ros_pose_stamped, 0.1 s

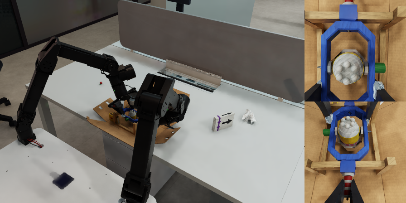R 350 -93 56, 2 81 -59, 100 -3 0, 9. L 352 21 61, 1 -37 -93, -100 2 -1, 60. Camera -411 -663 833, 67 48 -57, 58 -81 0
right_pose: {position: {x: 0.3497, y: -0.0933, z: 0.0561}, orientation: {x: -0.639, y: -0.621, z: -0.323, w: 0.317}}
right_gripper: {position: 0.0094}
left_pose: {position: {x: 0.3517, y: 0.0212, z: 0.0607}, orientation: {x: 0.686, y: -0.702, z: 0.139, w: 0.131}}
left_gripper: {position: 0.0599}

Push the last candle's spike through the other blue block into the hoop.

right_pose: {position: {x: 0.3493, y: -0.0924, z: 0.0575}, orientation: {x: -0.636, y: -0.622, z: -0.326, w: 0.320}}
right_gripper: {position: 0.0001}
left_pose: {position: {x: 0.3517, y: 0.0203, z: 0.0605}, orientation: {x: 0.686, y: -0.702, z: 0.140, w: 0.132}}
left_gripper: {position: 0.0513}
